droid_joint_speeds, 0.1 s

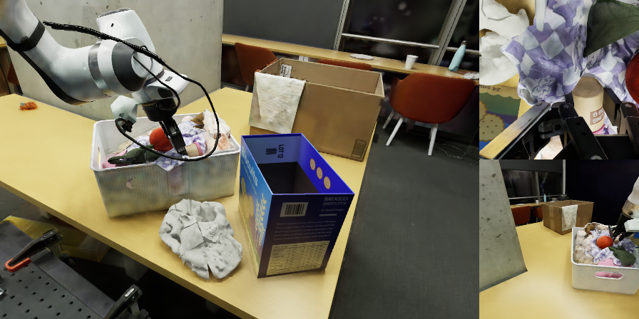R joints 11 25 -7 -118 -23 157 56, 661 35 162, 29 -17 -94, 51 86 1, 36. Camera 174 -438 542, 74 43 -51, 54 -84 7

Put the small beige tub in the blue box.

[0.01, 0.00, -0.01, 0.00, 0.01, 0.00, -0.01, 1.00]
